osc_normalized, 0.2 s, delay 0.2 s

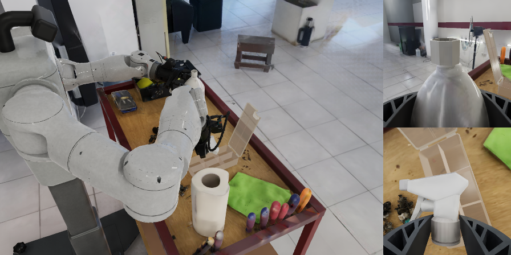R 421 -141 97, 31 18 -93, -26 -93 -27, 30. L 538 157 143, 64 -75 -14, -76 -65 1, 68. Camera 81 -784 810, 33 69 -65, 90 -43 0

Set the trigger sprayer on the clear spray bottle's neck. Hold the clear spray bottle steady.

[-0.019, 0.045, 0.062, 0.032, -0.065, -0.013, 1.00, -0.003, -0.002, 0.000, 0.000, -0.001, -0.066, 0.39]
